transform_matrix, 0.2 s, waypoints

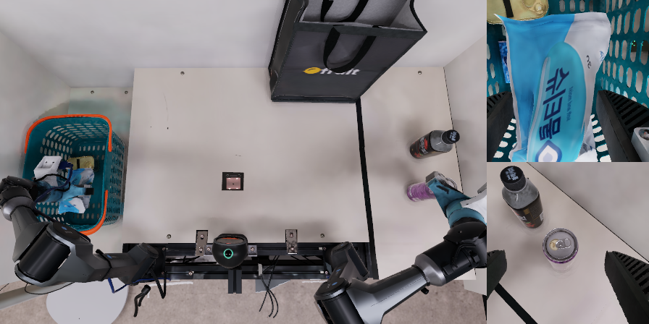R 170 -518 377, 44 -48 -76, -73 -68 1, 93. L 207 529 167, 13 -5 -99, -2 -100 5, 77. Camera 103 1 1095, 21 0 -98, -1 -100 0
right matrix: 0.520 -0.733 0.439 0.170 -0.553 -0.680 -0.481 -0.518 0.651 0.007 -0.759 0.377; gripper: 0.093
left matrix: 0.992 -0.016 0.127 0.207 -0.009 -0.999 -0.052 0.529 0.128 0.050 -0.991 0.167; gripper: 0.077

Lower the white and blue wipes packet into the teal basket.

right matrix: 0.520 -0.734 0.436 0.171 -0.563 -0.679 -0.471 -0.517 0.642 0.000 -0.767 0.374; gripper: 0.094
left matrix: 0.992 -0.013 0.122 0.202 -0.005 -0.998 -0.069 0.524 0.123 0.068 -0.990 0.157; gripper: 0.036
